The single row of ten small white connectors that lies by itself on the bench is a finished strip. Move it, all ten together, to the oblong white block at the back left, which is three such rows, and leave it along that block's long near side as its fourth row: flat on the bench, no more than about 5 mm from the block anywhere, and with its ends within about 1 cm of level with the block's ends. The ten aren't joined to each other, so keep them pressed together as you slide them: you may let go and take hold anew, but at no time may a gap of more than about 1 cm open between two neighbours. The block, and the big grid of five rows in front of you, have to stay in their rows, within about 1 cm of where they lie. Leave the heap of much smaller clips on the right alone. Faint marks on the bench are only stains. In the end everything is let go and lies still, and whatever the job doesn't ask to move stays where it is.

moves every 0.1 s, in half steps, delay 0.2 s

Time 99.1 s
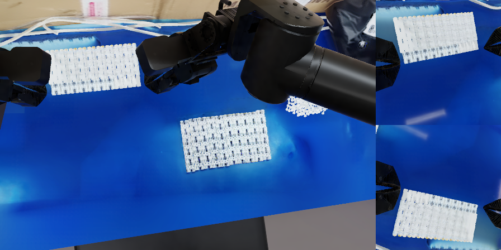C577 R524708293462591484463501593000e616616262 L475708286541591498495500400000e439599218

R528430503502498502519 L501426490500500500519
R550430504502500500540 L500424484502502500540
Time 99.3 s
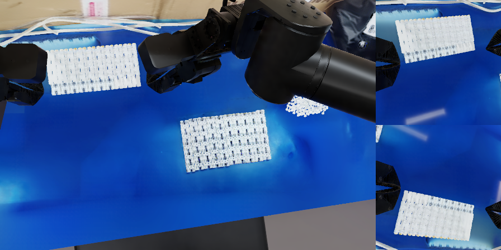C577 R525703292461591483463501593003e619616262 L475704286541591497495499400002e437596216

R564434500502502500540 L497428475500502500540
R554458501502502500533 L497452475500502500534
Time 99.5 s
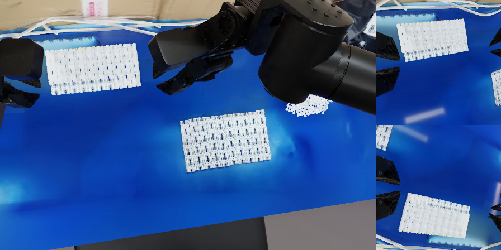C577 R532694292461591484463501593031e627614262 L474694284541591498495500400030e432590213

R536480498500500500518 L496476483500502500519
R523490495500500500508 L500488486500500498508
